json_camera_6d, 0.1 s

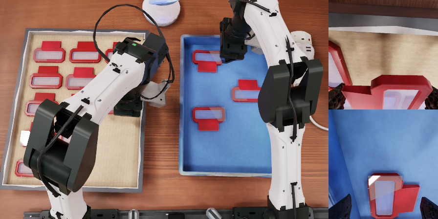R 179 -173 925, -12 31 94, -6 95 -32, 66. L -111 -24 852, -31 29 91, 1 95 -30, 70. Camera 888, -1 -30 -95
{"right": {"position": [0.179, -0.173, 0.925], "rotation": [0.991, 0.090, 0.096, -0.055, 0.946, -0.319], "gripper": 0.066}, "left": {"position": [-0.111, -0.024, 0.852], "rotation": [0.952, 0.085, 0.294, 0.008, 0.953, -0.301], "gripper": 0.070}}

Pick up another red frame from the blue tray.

{"right": {"position": [0.179, -0.173, 0.925], "rotation": [0.991, 0.090, 0.096, -0.055, 0.947, -0.317], "gripper": 0.067}, "left": {"position": [-0.116, -0.019, 0.860], "rotation": [0.938, 0.122, 0.325, -0.016, 0.951, -0.309], "gripper": 0.055}}
